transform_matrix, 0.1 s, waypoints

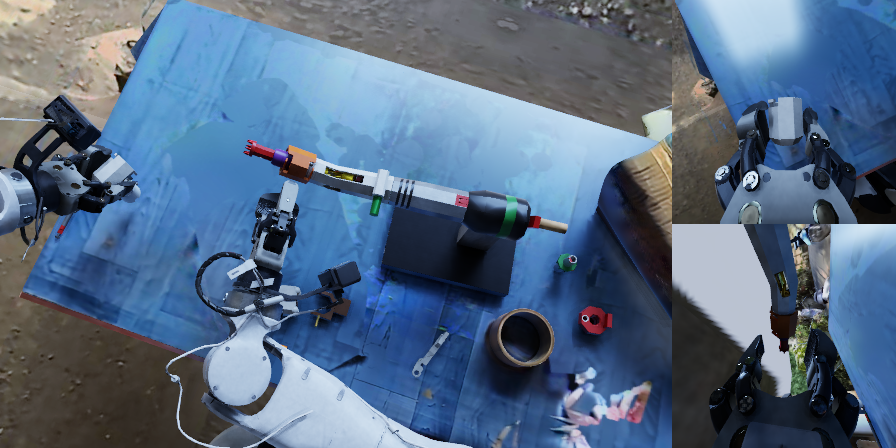R 485 99 163, 100 -8 2, 4 30 -95, 58. L 489 367 110, 59 -38 -71, -55 -84 0, 45. Camera 232 -15 857, 30 5 -95, 17 -98 0
right matrix: -0.073 0.041 0.997 0.485 -0.951 0.297 -0.081 0.099 -0.299 -0.954 0.017 0.163; gripper: 0.058
left matrix: 0.596 -0.547 0.587 0.489 -0.391 -0.837 -0.383 0.367 0.701 -0.001 -0.713 0.110; gripper: 0.045

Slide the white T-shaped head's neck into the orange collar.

right matrix: -0.070 0.046 0.996 0.486 -0.952 0.295 -0.081 0.099 -0.298 -0.954 0.023 0.163; gripper: 0.059
left matrix: 0.537 -0.659 0.527 0.464 -0.464 -0.753 -0.467 0.370 0.704 0.006 -0.710 0.112; gripper: 0.000
